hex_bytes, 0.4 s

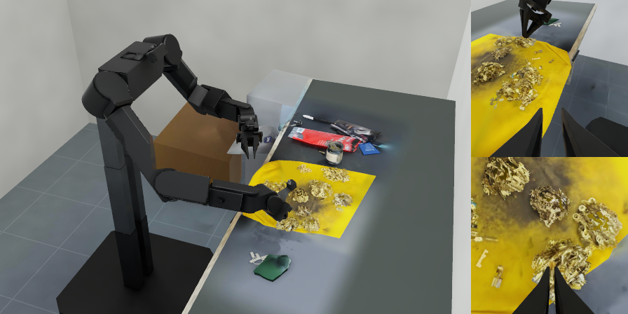R 169 1178 1361, 45 82 36, 62 0 -79, 5. L 61 1127 1654, 8 43 -90, -100 0 -8, 20. Camera 1213, 0 56 83, 100 0 0

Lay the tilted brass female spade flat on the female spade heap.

7CF82582D7F37FF80AFFF800800800800800800C79
